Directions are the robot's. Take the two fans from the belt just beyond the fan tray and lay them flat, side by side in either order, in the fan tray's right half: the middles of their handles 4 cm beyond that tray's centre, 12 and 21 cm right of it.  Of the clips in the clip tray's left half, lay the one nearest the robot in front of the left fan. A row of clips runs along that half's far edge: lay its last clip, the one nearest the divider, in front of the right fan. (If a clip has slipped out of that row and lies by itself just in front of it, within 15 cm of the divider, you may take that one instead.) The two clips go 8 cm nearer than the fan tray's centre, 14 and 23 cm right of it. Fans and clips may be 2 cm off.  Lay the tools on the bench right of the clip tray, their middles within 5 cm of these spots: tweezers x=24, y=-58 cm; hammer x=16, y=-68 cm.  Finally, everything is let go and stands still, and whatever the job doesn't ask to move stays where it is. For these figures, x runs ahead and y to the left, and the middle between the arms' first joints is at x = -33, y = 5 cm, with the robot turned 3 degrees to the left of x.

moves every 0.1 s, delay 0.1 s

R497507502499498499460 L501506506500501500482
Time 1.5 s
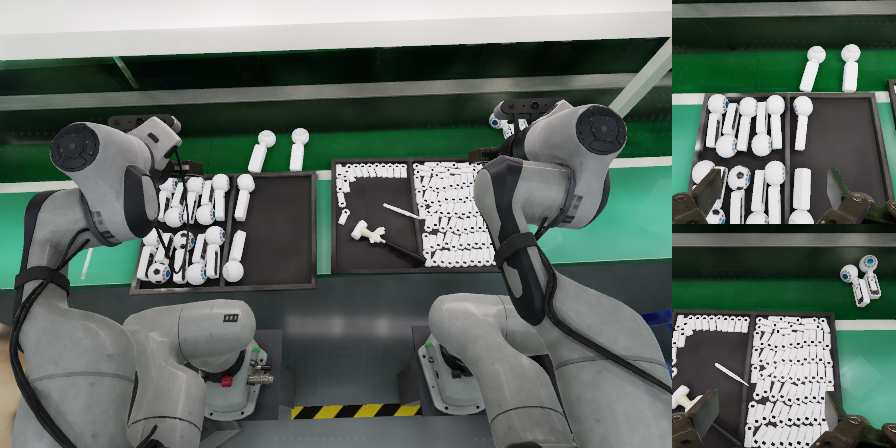C563 R587679380502586552600497501088e571638228 L407681375498587549600500503088e430638224

R494513503498495499460 L503512512499501500482
R488526507495490498460 L506523525498503500484
R484536512493486496466 L509532536497505500500
R479547517491482496481 L513542548496506501500
R477554520490480495491 L515549556495508501500
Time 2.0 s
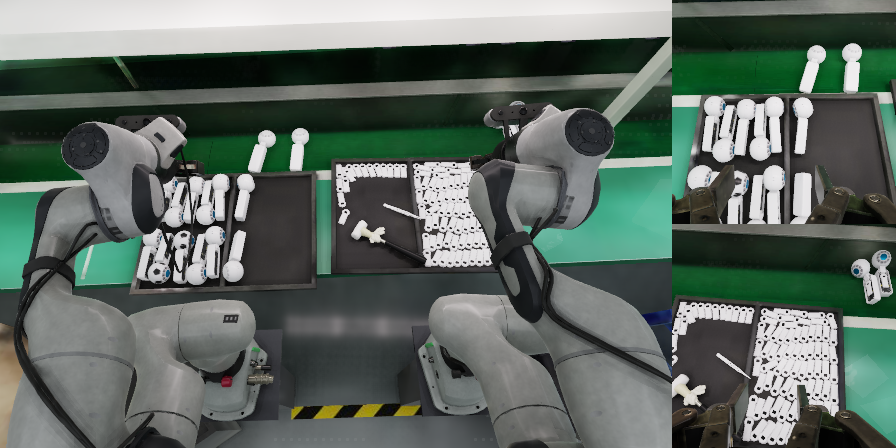C563 R584686381500588548599495509040e573636230 L407687380499587549600500502070e428633230

R476558521489478495500 L516553561494509501500
R477559522489478494500 L516555563494509500500
R478560522488477494500 L515553564494509500500
R478560522488477493500 L514550566494508499500
R478560522488477493500 L514549567495508499500
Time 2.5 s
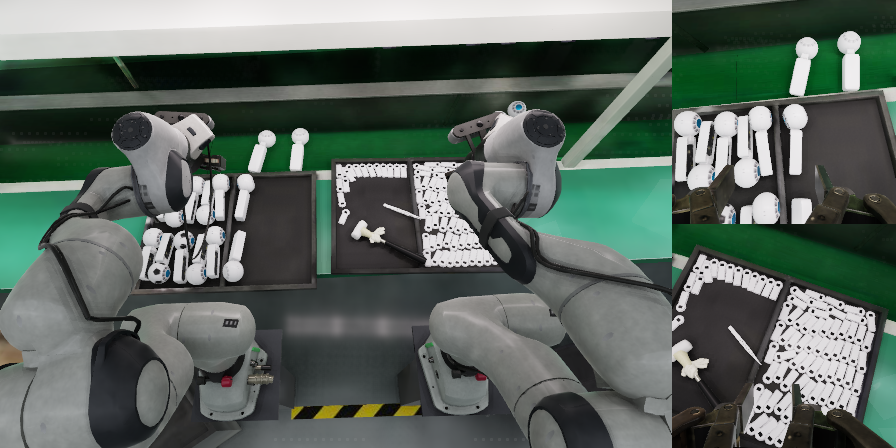C563 R574706386494593536593493535036e580623244 L412706398501590544600502494070e422616255

R479559522488478493500 L514549568495508499500
R479558524488478493500 L514550568495508500500
R480557525488477493500 L513551568495508500500
R480558526488477493500 L513551568496508501500
R479559527488477493500 L513551568496508501500
